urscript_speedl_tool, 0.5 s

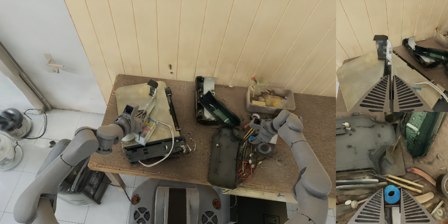R 487 1243 543, -13 98 16, 42 -10 90, 35. L -107 996 564, 32 65 69, 89 4 -45, 6. Camera 1277, 1 87 50, 100 -1 0

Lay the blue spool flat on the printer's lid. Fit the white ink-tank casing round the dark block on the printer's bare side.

speedl(in_tool([0.004, 0.000, -0.019, 0.01, 0.00, -0.01]), a=5) # right
rq_move(201) # right
speedl(in_tool([0.013, -0.001, -0.012, 0.01, -0.01, -0.01]), a=5) # left
rq_move(255) # left
